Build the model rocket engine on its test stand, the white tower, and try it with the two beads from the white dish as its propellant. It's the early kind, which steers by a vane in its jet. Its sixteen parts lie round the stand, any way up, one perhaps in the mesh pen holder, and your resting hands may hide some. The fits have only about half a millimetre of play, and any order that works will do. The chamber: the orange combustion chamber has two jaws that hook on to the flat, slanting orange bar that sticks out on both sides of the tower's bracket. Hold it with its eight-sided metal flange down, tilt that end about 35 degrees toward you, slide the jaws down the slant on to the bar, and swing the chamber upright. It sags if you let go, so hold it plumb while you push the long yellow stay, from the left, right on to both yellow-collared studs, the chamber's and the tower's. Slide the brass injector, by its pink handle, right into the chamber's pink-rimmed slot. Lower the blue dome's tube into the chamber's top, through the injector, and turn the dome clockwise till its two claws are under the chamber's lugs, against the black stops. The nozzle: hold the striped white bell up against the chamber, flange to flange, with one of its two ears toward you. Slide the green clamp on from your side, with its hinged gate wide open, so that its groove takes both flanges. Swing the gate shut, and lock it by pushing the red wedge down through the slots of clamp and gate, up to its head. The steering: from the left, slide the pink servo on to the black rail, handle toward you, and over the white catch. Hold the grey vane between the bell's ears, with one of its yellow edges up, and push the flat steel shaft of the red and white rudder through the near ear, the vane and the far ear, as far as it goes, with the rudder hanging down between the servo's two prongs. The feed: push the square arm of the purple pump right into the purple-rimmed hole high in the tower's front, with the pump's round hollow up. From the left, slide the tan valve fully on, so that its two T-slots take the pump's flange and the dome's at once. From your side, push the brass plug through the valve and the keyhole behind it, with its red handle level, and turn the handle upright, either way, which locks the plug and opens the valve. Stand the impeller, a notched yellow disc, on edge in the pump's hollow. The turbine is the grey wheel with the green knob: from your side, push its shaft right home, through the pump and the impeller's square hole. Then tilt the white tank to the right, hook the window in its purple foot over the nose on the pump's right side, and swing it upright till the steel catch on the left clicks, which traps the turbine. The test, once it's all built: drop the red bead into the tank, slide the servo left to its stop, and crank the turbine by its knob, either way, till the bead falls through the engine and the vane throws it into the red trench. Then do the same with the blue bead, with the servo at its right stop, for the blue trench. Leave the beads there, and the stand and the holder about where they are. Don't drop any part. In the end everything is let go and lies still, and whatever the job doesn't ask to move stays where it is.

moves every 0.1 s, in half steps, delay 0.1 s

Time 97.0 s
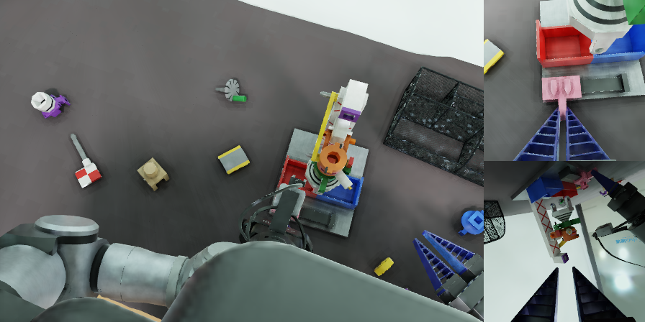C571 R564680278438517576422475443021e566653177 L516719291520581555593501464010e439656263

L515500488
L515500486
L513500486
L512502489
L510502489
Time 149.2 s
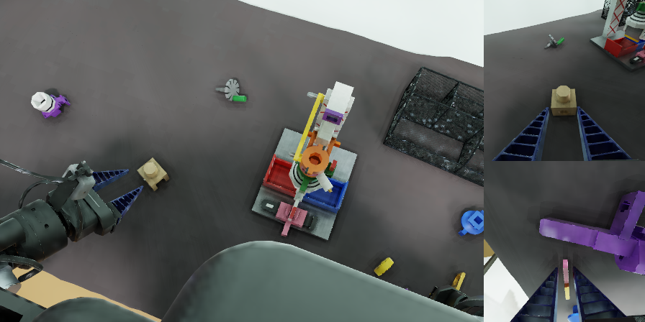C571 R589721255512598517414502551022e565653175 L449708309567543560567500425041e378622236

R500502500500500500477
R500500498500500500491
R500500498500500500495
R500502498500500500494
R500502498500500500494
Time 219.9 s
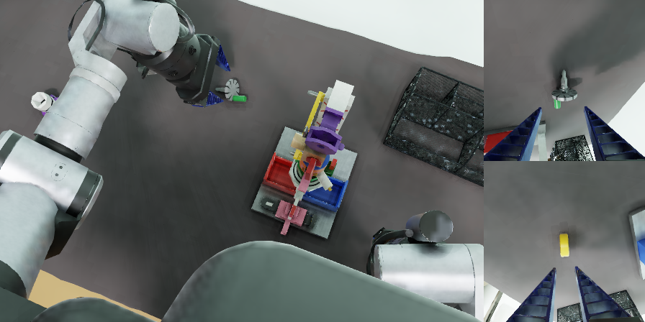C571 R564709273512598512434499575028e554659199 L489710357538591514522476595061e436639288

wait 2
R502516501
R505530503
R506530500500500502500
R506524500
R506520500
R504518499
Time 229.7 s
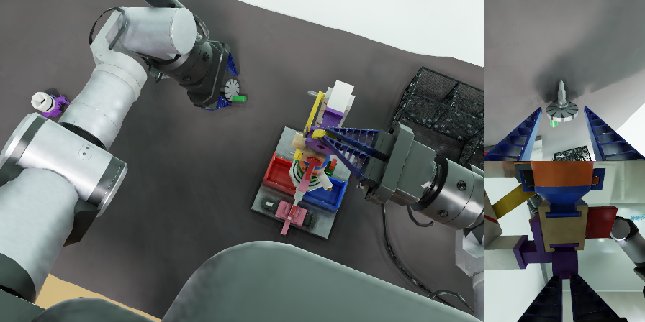C571 R526655310410483539460503408012e572647227 L493719359536592514523477595061e444635291

L503504497500500500471
L503502497500500500485
L503502497500500500490
L503502497500500500490
L503502497500500500490
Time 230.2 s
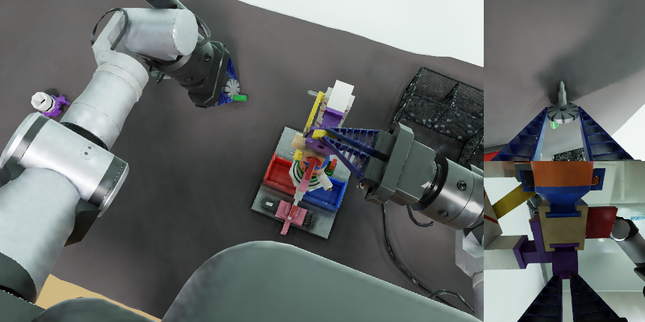C571 R526655310410483539460503408012e572647227 L493719359536592514523477595044e444635291

L503502497
L503502497
L501502498
L501502498
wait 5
R500500500500500498514 L501488498
R500500500500500498509 L501472498
R500500500500500500505 L499452504502504500490
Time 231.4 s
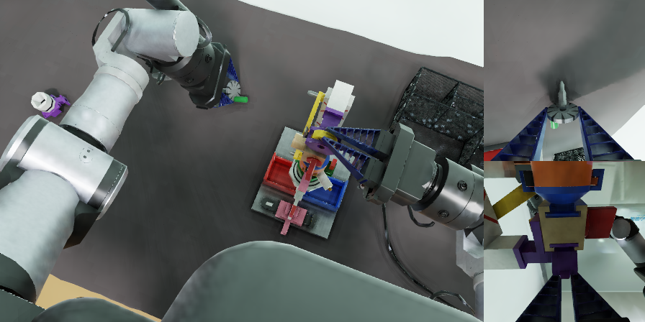C571 R526655310409483539460503408018e572647227 L494718358536592513523477595044e443636290

R500498502 L496442507504506499490
R514500497 L498432490512520491490
R526502489 L497422472523538484490
R544504485500502500500 L498418443525542483490
R553506480496504501500 L507410422525540483490
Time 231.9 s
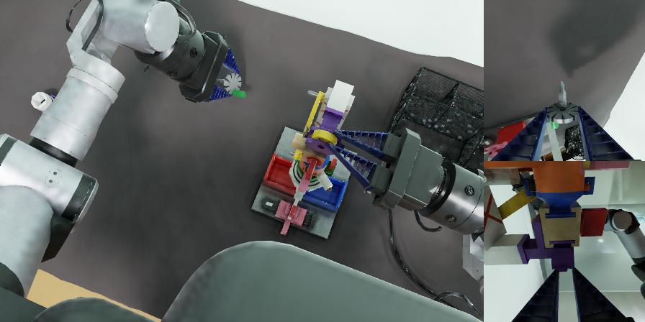C571 R529656308409484539460502408020e574646224 L494702353546588514539466585044e432641285

R569522464481512499500 L515414412525540483490
R579538447467520498500 L516418409523538486490
R579552428463526499500 L521424404521536486490
R574556419461530502500 L527428402521534486490
R569558421460532504500 L531432401521534486490
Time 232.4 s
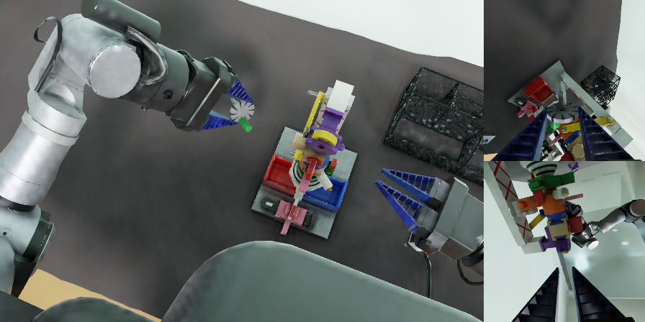C571 R550668292419499558444476421020e580648200 L500679325564576511559442556044e418648272

R563556424462532504500 L535434402523536486490
R548546438466528505500 L541438401525538483490
R537536451472526505500 L548442397524542481490
R524520471481522505500 L553450410526544479490
R514512484483518504500 L556458422529546476490
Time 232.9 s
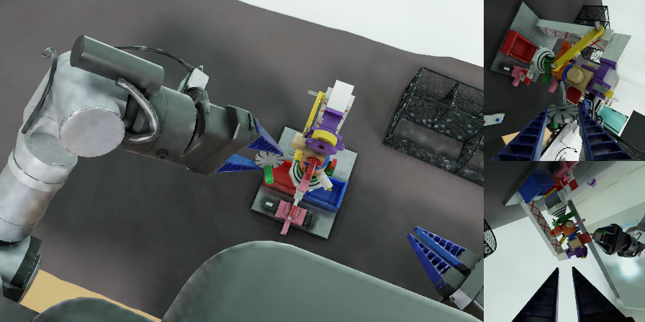C571 R561679278434514574430454446020e579646175 L510665302576565501563425522044e415650265

R507502494492510502500 L547476449526540479490e523512492
Re489504497 L536490472520534482490e525508500
R503496503 L526498496515526486490
R501496504 L518502506511520487490
R501496504 L512504514508514490490
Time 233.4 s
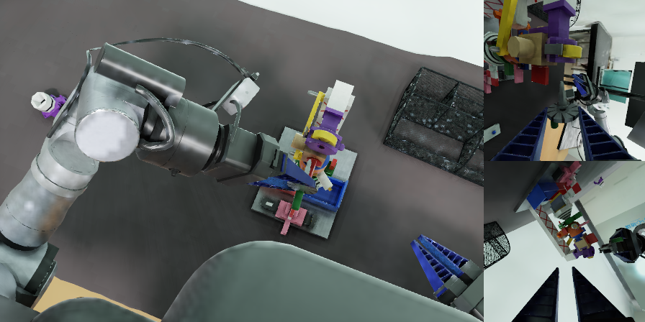C571 R563681277438518577427451453020e576645169 L520661292585552486550415486044e419652264

R500496502 L510504516507510494490
R500496502 L509500518503504497490
R501498504 L509498520
R501498504 L505498513
R501498504 L501498506
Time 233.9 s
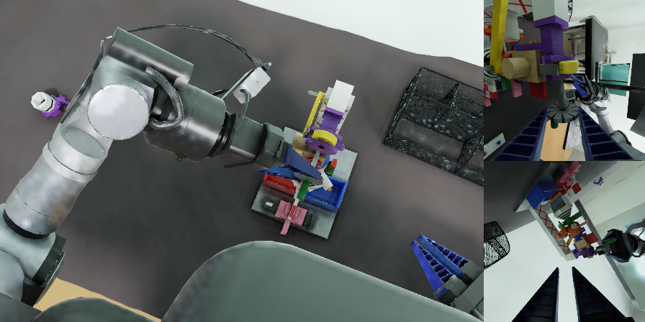C571 R563680277438518577427451453020e576645169 L523662296586549483546413480044e422652267

R501496504
R501496504
R501496504
R500498502
R500498502
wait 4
L503498505500500502490
L504498509501500504490
L504502509501500506490
L501504506
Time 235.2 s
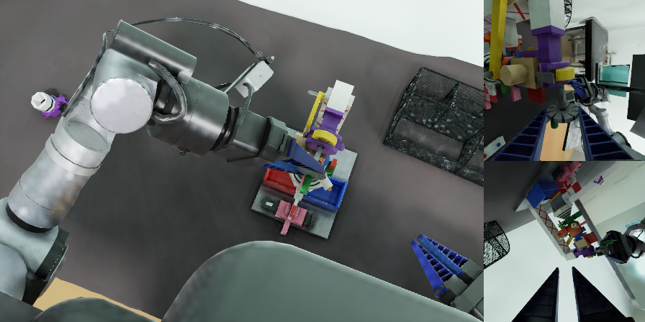C571 R563680277438517577427451453020e576645169 L524661297585550484546414479044e423651269

L501504506
L501504506
L501502506
L503502503
hold
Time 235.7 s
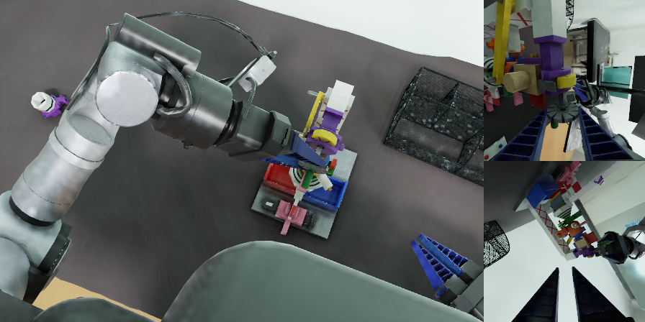C571 R563680277438517577427451453020e576645169 L524661300585551484547414479044e424650271

hold
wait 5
L501500506
L504500509
L505500511500502502490
L504500507
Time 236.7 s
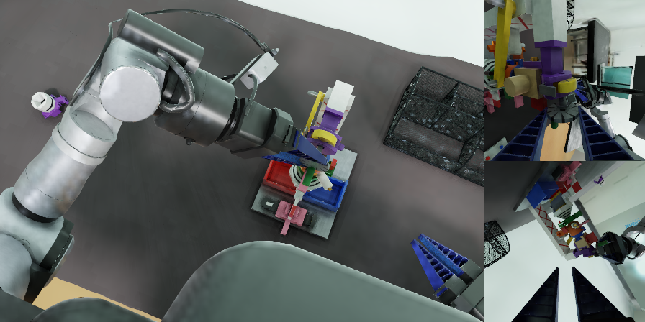C571 R563680277438517577427451453020e576645169 L525661301584551484548415479044e425650272

L501500506
L501502506
L501500506
L501500506
L501500504
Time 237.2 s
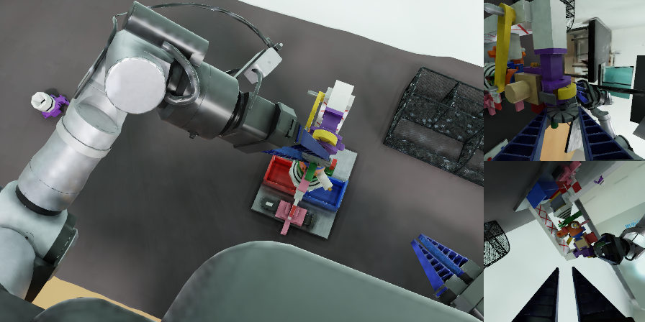C571 R563680277438517577427451453020e576645169 L526661302584552483548415478044e426649274

hold
hold
hold
L501500504
L501500504498498500490
L501500506
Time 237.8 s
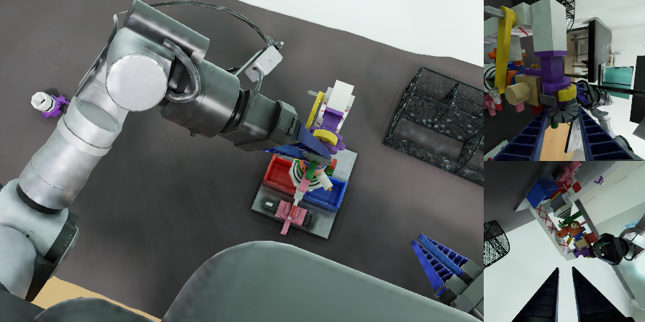C571 R563680277438517577427451453020e576645169 L526661303584552483548415479044e426649274

L502500510
L502502508
hold
hold
hold
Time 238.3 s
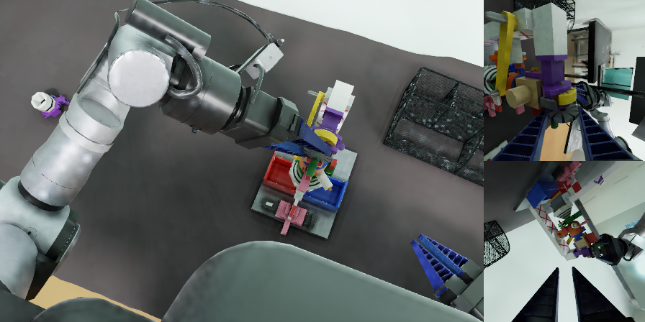C571 R563680277438517577427451453020e576645169 L526661304584552483548415479044e427648275

L500500502500500500514
L500500502500500500505
hold
L498498500
L488490503
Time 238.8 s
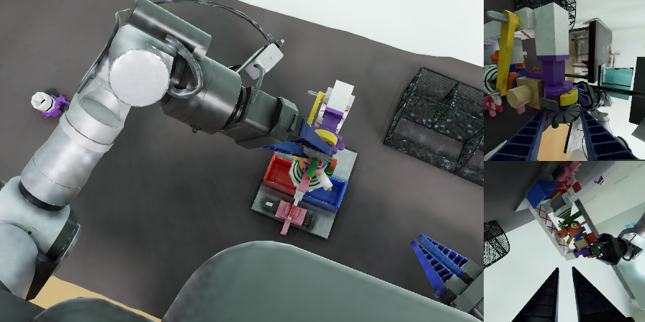C571 R563680277438517577427451453020e576645169 L526662304584552483549415480049e427648275

L477482506
L467478508500496500500
L463474509500494500500
L475478515501472504500
L486486520500452508500
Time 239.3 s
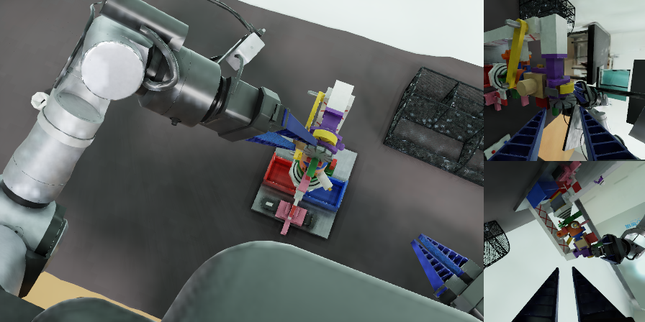C571 R563680277438517577427451453020e576645169 L520657308584553493552416486048e421648272

L458500515507446511500
L426512517510442514500
L397526516510450516500
L387534516513458517500
L381542518513464519500
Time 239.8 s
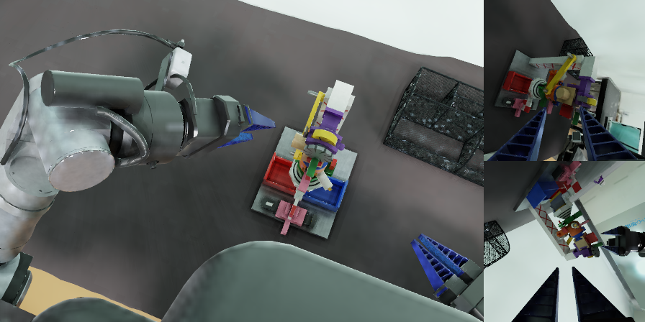C571 R563680277438517577427451453020e576645169 L499662315569563537565424509048e409651254

L384542513511470518500
L380544516511474518500
L382546516513478517500
L380548516513480517500
L382548516510482516500
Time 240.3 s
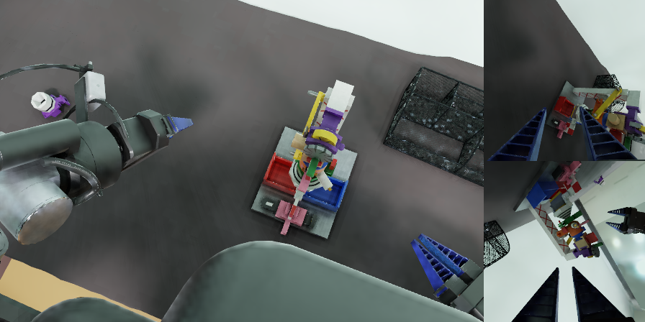C571 R563680277438517577427451453020e576645169 L468674320547566558573434515048e399647231

L378550516511482518500
L378550516511484518500
L380552516511486518500
L380552516513488519500
L380552516513492519500e478464470
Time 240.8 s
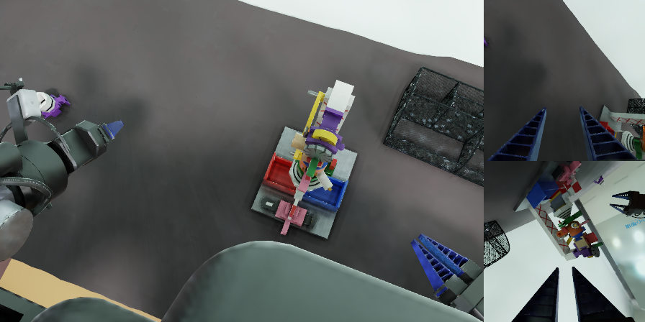C571 R563680277438517577427451453020e576645169 L440685325530564570581444517048e395640216

L381552518513492519500e473464484
L379554520516496521500
L383556519518498522500
L386558523519502524500
L393558527521506526500
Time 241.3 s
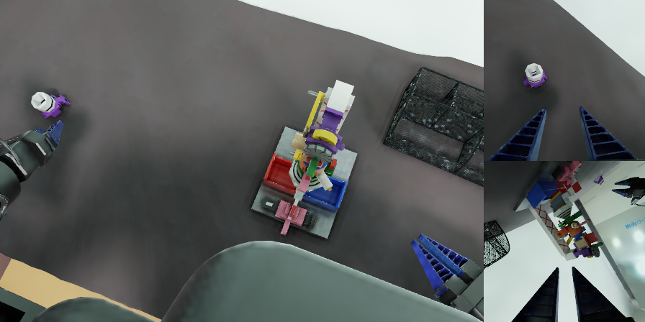C571 R563680277438517577427451453020e576645169 L409697332516555582590458511048e390633214

L419550531523512527500
L447544528523516525500
L479530522519516520500
L500520515517514516500
L515506511513512511500
